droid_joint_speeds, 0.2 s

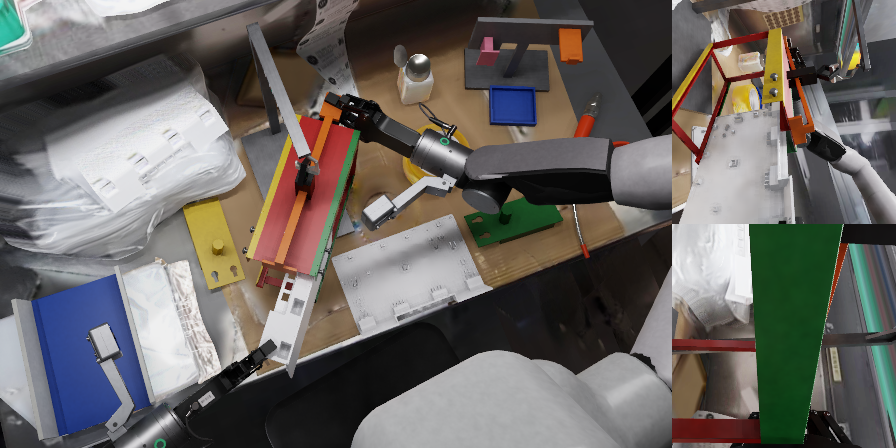R joints 64 63 -108 -104 -11 15 -36, 518 -139 181, 86 51 -1, 5 -5 100, 21. L joints -17 96 60 -125 -124 28 -39, 246 114 207, 17 -97 -19, -7 -20 98, 7. Camera 135 75 1077, 24 -13 -96, -49 -87 0

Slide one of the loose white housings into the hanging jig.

[0.00, 0.00, 0.00, 0.00, 0.00, 0.00, 0.00, 1.00, -0.09, -0.39, -0.13, 0.09, -0.15, 0.10, 0.42, 1.00]
